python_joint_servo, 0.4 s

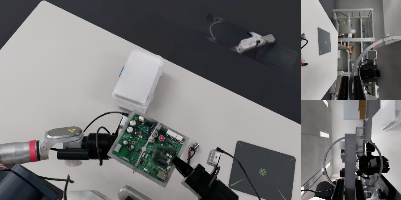R joints -10 -48 8 -127 56 -43 100, 267 -51 329, 21 98 2, 0 2 -100, 15. L joints -8 54 -32 -121 -11 -19 -41, 274 55 237, 47 -88 -3, 0 -3 100, 6. Camera 151 -31 1102, 30 17 -94, 49 -87 0
right.servo_j([-0.173, -0.842, 0.148, -2.221, 0.969, -0.753, 1.744])
right.gripper.move(0.015)
left.servo_j([-0.139, 0.947, -0.554, -2.112, -0.185, -0.331, -0.711])
left.gripper.move(0.006)

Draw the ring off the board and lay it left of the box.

right.gripper.move(0.000)
left.servo_j([-0.142, 0.966, -0.544, -2.124, -0.174, -0.340, -0.726])
left.gripper.move(0.000)
